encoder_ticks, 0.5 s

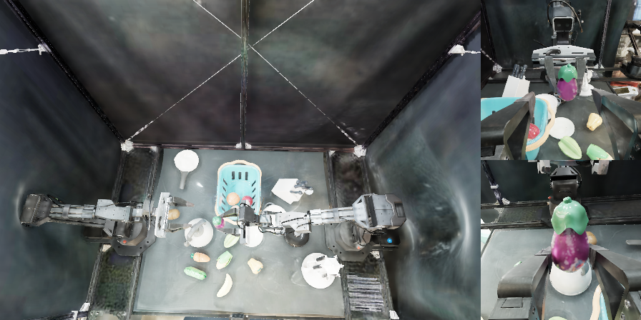R joints 1 1 26 3 -13 -2, -7 74 252, -1 97 -24, 100 1 -1, 36. L joints 1 -57 69 3 -13 -4, 8 175 302, 0 -100 2, -100 0 6, 63. Camera -213 -3 1241, 42 1 -91, 2 -100 0
2060,2063,2349,2083,1894,2027,36,2065,1404,2836,2082,1902,2001,63

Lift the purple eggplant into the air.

2054,2071,2334,2090,1865,2012,0,2065,1404,2836,2082,1902,2001,63
